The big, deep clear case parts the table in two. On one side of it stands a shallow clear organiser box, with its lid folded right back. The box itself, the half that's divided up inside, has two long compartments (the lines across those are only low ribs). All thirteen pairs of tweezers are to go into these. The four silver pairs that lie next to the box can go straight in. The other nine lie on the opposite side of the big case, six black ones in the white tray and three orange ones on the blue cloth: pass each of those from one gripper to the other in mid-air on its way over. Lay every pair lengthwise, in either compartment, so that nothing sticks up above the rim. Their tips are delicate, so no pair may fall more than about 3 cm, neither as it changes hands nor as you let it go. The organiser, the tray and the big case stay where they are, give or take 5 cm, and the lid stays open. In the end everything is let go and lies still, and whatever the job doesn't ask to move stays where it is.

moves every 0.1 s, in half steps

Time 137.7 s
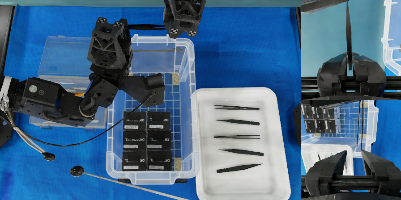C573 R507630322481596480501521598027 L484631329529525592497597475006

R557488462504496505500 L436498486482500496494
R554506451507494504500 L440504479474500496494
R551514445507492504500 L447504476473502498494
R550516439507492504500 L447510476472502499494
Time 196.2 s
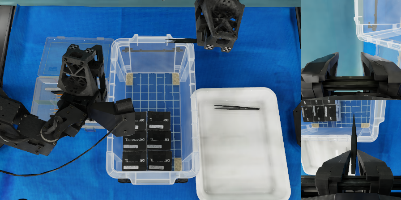C573 R519632319478596483501517598009 L474636314529542586495590457041

R442494537 L547456522530498490500
R439494533496500500492 L549456528532498490500
R443494528 L546458529531498488500
R454498521 L541460528522496488500
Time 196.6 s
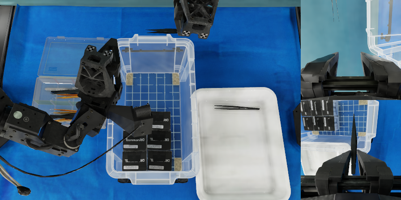C573 R509631323478596481500519598009 L482633316530527591494596473041

R462500516 L536464525512496489500
R469500512 L532466525507496488500
R476500509 L527468521506496490500
R478502505 L522470521505496492500
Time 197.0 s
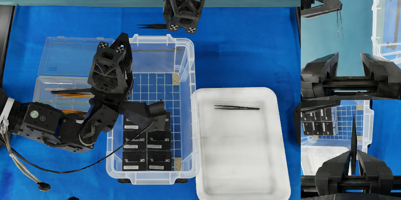C573 R505630325478596481501520598009 L487632318530523593495597477041

R480502502 L520470517504498490500
R481502500 L517470518504498490500
R481502500 L518470516504498490500
R483502501 L517472518504498490500
